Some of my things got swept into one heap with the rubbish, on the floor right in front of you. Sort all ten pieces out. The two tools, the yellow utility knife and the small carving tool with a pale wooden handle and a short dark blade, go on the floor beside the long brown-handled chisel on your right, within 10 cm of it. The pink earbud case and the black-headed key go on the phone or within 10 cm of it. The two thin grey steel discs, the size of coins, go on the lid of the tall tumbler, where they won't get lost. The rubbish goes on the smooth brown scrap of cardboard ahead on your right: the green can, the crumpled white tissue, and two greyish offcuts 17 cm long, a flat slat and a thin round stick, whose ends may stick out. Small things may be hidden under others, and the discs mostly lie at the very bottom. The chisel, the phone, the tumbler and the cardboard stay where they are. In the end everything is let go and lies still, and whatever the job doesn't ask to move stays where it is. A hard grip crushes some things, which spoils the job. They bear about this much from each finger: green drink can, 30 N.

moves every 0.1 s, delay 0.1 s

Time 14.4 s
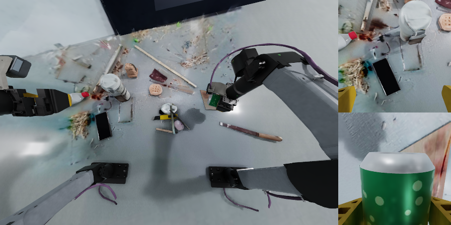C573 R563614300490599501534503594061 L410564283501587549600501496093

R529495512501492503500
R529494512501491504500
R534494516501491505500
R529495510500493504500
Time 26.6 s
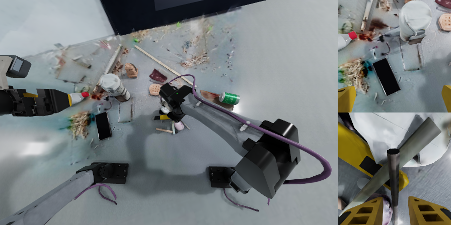C573 R510636285500600499569501573024 L410564283501587549600501496093

R499504500
R499502500
R499502500
R499502499
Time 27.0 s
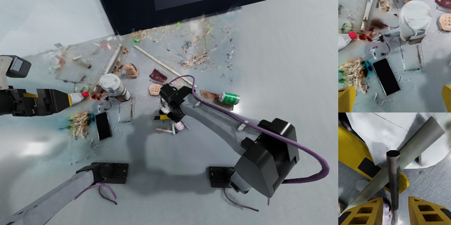C573 R510636285500600499569501573024 L410564283501587549600501496093

R499502499
R499502499
R499502500
R499502499
R499502499
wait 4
R499501500500499500495
R500500500500500500495
R500500501500500500490
R500500501500500500491
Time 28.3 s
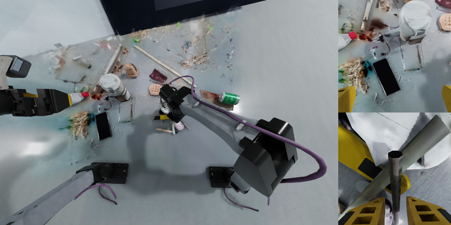C573 R510637285501600499568501573018 L410564283501587549600501496093

R500500501500500500492
R500499501500500500494
R500499501500500500495
R500499501500500500495
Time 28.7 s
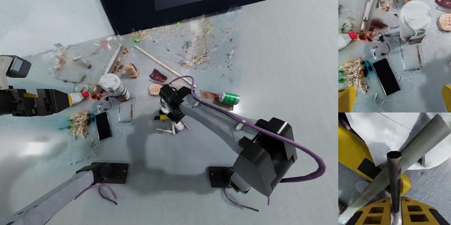C573 R510637285501600498568501573006 L410564283501587549600501496093

R500499501500500500495
R500499501500500500495
R500499501501500500505
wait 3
R499487501
R499476500
R505457502501498500500
R511441503501497499500
R526444506503492497500
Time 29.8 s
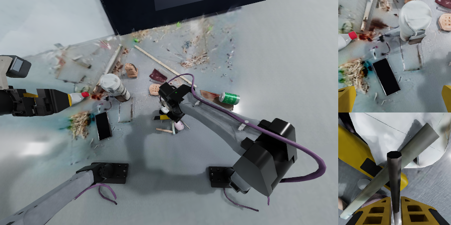C573 R509633286501600499568500573006 L410564283501587549600501496093

R539452507505487495500
R545462507505487494500
R550472510506485493500
R552482508505483492500
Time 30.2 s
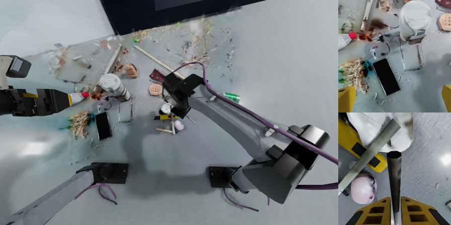C573 R516623289504600504562494578006 L410564283501587549600501496093

R547486507505484492500
R545486512506483493500
R543484517509482494500
R540484517509483495500
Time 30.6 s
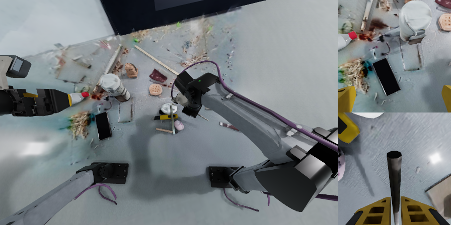C573 R531624291513599505551489586006 L410564283501587549600501496093

R541485519509483495500
R542486521509482494500
R539488519509483494500
R539492520509483493500
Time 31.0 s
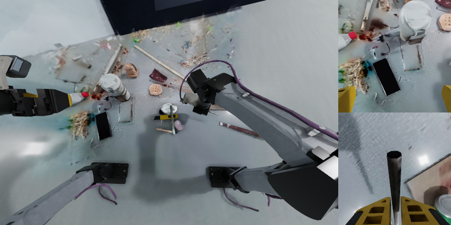C573 R543624295518598511538483591006 L410564283501587549600501496093

R539495521509482493500
R535496521509483493500
R529502521509485494500
R522506521509487495500
